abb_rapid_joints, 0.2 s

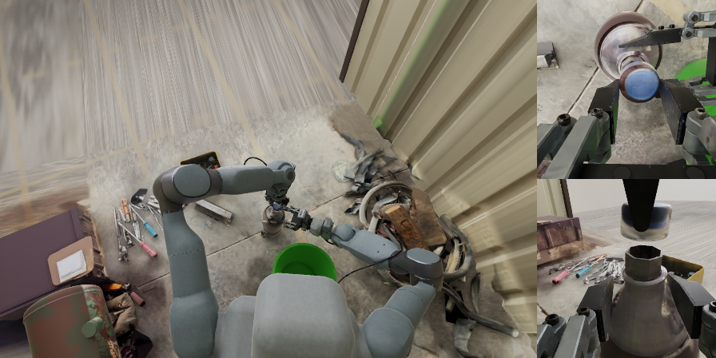R joints -13 53 -72 71 61 39 -23, 470 54 283, 29 95 -11, 96 -30 0, 46. L joints -46 -75 103 -88 -163 43 -38, 471 50 341, -1 0 -100, -42 -91 1, 32. Camera 20 58 1591, 42 2 -91, 8 -100 1
T_ROB_R: MoveAbsJ [-12.6,53.4,-72.4,70.9,61.3,38.5,-22.9], vmax, fine, tool0;
T_ROB_R: g_MoveTo 46.1;
T_ROB_L: MoveAbsJ [-45.8,-74.7,103.3,-87.7,-162.5,43.4,-38.2], vmax, fine, tool0;
T_ROB_L: g_MoveTo 31.5;

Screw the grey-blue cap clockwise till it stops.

T_ROB_R: MoveAbsJ [-14.4,53.1,-69.3,70.9,60.3,37.0,-23.5], vmax, fine, tool0;
T_ROB_R: g_MoveTo 0.0;
T_ROB_L: MoveAbsJ [-45.8,-74.8,103.5,-87.7,-162.3,43.3,-38.1], vmax, fine, tool0;
T_ROB_L: g_MoveTo 0.0;
